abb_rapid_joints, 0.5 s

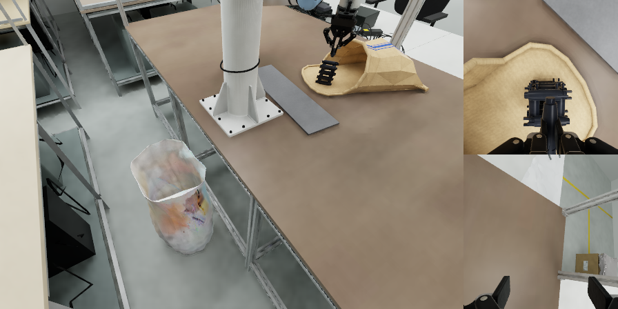R joints 84 -78 83 -67 93 4, 687 -871 275, 43 -56 -71, 11 -75 66, 88. L joints -29 -152 -84 -77 -107 75, 426 -53 157, 0 1 -100, -58 82 1, 12. Camera -474 -682 634, 34 57 -75, 85 -52 -2
T_ROB_R: MoveAbsJ [84.0,-78.4,82.6,-66.6,93.0,3.8], vmax, fine, tool0;
T_ROB_R: g_MoveTo 87.6;
T_ROB_L: MoveAbsJ [-29.2,-151.6,-83.6,-76.6,-106.8,75.3], vmax, fine, tool0;
T_ROB_L: g_MoveTo 11.6;

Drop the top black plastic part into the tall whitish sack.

T_ROB_L: MoveAbsJ [-26.9,-147.5,-88.5,-76.5,-106.5,79.5], vmax, fine, tool0;
T_ROB_L: g_MoveTo 0.4;
